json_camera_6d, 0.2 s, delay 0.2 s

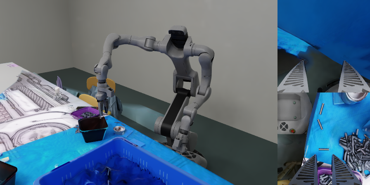R -260 151 1821, 0 94 35, -54 29 -79, 47. L 241 517 1689, -30 95 -7, -83 -23 50, 119. Base. Camera 826, 0 -94 -34
{"right": {"position": [-0.260, 0.151, 1.821], "rotation": [0.844, 0.189, -0.502, -0.537, 0.293, -0.791], "gripper": 0.047}, "left": {"position": [0.241, 0.517, 1.689], "rotation": [-0.465, -0.208, -0.861, -0.833, -0.228, 0.505], "gripper": 0.119}, "base": [0.000, 0.000, 0.000]}

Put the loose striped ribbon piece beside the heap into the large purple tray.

{"right": {"position": [-0.249, 0.176, 1.823], "rotation": [0.840, 0.188, -0.509, -0.542, 0.289, -0.789], "gripper": 0.046}, "left": {"position": [0.241, 0.517, 1.689], "rotation": [-0.465, -0.208, -0.861, -0.833, -0.228, 0.505], "gripper": 0.119}, "base": [0.000, 0.000, 0.000]}
